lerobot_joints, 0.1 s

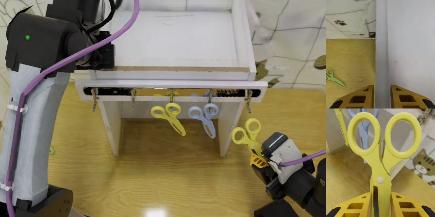R joints 23 8 50 -64 -4 -18, 108 -173 269, 82 43 -38, 54 -80 26, 16. L joints -20 87 124 -90 -9 -12, 296 147 388, 62 -6 -78, -9 -100 1, 13. Camera -164 45 895, 53 -4 -85, -7 -100 0
{"right_j1.pos": 23.3, "right_j2.pos": 7.8, "right_j3.pos": 49.7, "right_j4.pos": -64.3, "right_j5.pos": -3.7, "right_j6.pos": -17.8, "right_grip.pos": 17, "left_j1.pos": -20.3, "left_j2.pos": 86.7, "left_j3.pos": 124.2, "left_j4.pos": -89.8, "left_j5.pos": -8.9, "left_j6.pos": -12.3, "left_grip.pos": 14}

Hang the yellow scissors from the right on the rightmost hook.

{"right_j1.pos": 24.2, "right_j2.pos": 9.4, "right_j3.pos": 49.8, "right_j4.pos": -59.7, "right_j5.pos": -2.6, "right_j6.pos": -17.6, "right_grip.pos": 0, "left_j1.pos": -20.3, "left_j2.pos": 86.7, "left_j3.pos": 124.2, "left_j4.pos": -89.8, "left_j5.pos": -8.9, "left_j6.pos": -12.3, "left_grip.pos": 0}
